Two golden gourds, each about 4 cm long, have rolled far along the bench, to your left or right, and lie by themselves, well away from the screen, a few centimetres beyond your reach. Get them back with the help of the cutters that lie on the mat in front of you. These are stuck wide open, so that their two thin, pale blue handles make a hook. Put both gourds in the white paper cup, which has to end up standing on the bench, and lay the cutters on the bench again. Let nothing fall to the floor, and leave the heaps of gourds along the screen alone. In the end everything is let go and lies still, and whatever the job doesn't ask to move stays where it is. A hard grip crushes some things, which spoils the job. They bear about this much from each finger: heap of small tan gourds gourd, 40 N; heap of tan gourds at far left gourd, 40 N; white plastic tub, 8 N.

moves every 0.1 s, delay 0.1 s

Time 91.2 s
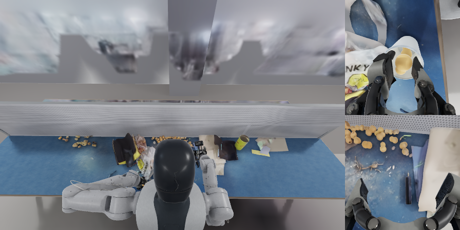C548 R554778391487557581599501515121e566774268 L438810324521597508464515408026e364710286

L500501500501500500505
hold
hold
hold
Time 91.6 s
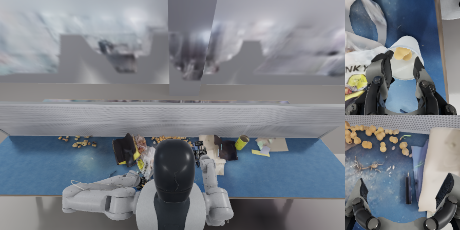C548 R554778391487557581599501515121e566774268 L438811324522597509464516408031e364711286

hold
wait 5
L500488500
L500476500
L497467502493500501528
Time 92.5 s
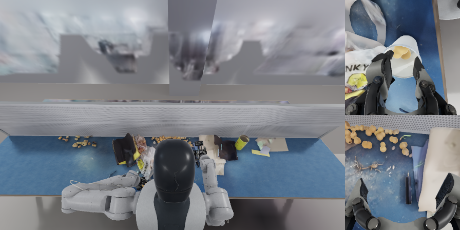C548 R554778391487557581599501515121e566774268 L438808323522597508464515408031e363709286

L493465502486500502528
L485472509491500502518
L480482510496500501500
L479489505497499501500
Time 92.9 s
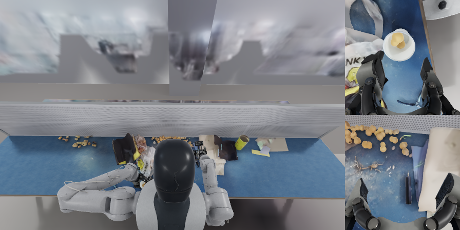C548 R554778391487557581599501515121e566774268 L434796323519598493463500407058e363704285

L487493504
L489496503
L489497502
L488498502
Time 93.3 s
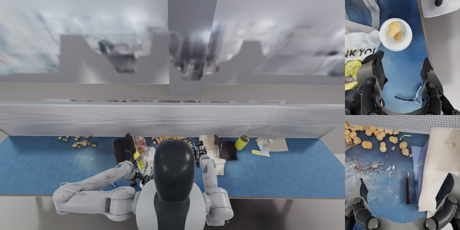C548 R554778391487557581599501515121e566774268 L429794323519598491464498407058e362699283

L491498502
L492498502
L492498502
L493498502
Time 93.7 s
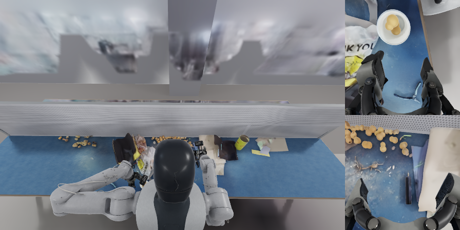C548 R554778391487557581599501515121e566774268 L425793324519598491464498407058e362696281

L493499502
L494499501
L496499501
L498499501
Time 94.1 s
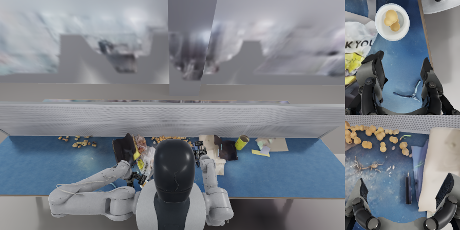C548 R554778391487557581599501515121e566774268 L423793324519598491464498407058e362694280

hold
hold
hold
hold
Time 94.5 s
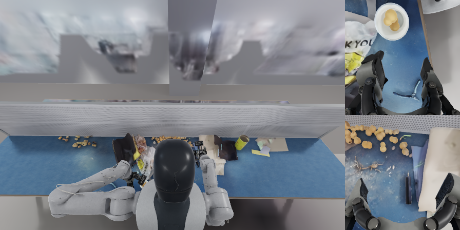C548 R554778391487557581599501515121e566774268 L423793324519598491464498407058e362694280

hold
hold
hold
hold
